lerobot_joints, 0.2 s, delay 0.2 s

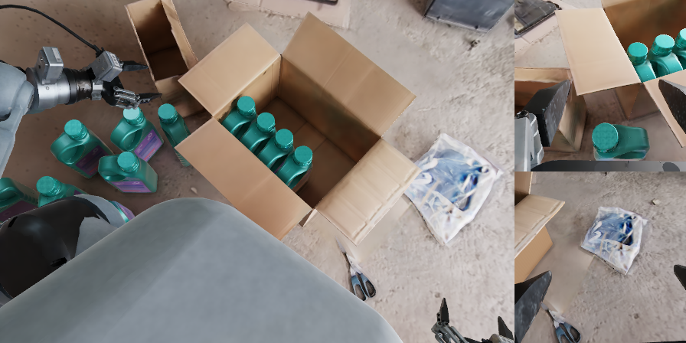R joints -123 68 71 136 27 -27 -30, 300 -328 386, 79 22 -58, 29 -96 2, 101. L joints 116 -55 -86 -111 -29 20 56, 314 461 393, 74 -35 -58, -45 -90 -3, 74. Camera 82 8 1184, 24 17 -96, 58 -81 0
{"right_j1.pos": -122.6, "right_j2.pos": 68.3, "right_j3.pos": 70.6, "right_j4.pos": 136.3, "right_j5.pos": 27.3, "right_j6.pos": -27.1, "right_j7.pos": -29.5, "right_grip.pos": 100, "left_j1.pos": 116.5, "left_j2.pos": -55.2, "left_j3.pos": -86.2, "left_j4.pos": -110.9, "left_j5.pos": -29.2, "left_j6.pos": 19.7, "left_j7.pos": 56.2, "left_grip.pos": 73}

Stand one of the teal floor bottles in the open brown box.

{"right_j1.pos": -122.6, "right_j2.pos": 68.3, "right_j3.pos": 70.6, "right_j4.pos": 136.3, "right_j5.pos": 27.3, "right_j6.pos": -27.1, "right_j7.pos": -29.5, "right_grip.pos": 100, "left_j1.pos": 113.9, "left_j2.pos": -39.0, "left_j3.pos": -74.6, "left_j4.pos": -96.5, "left_j5.pos": -23.9, "left_j6.pos": 12.2, "left_j7.pos": 62.1, "left_grip.pos": 73}
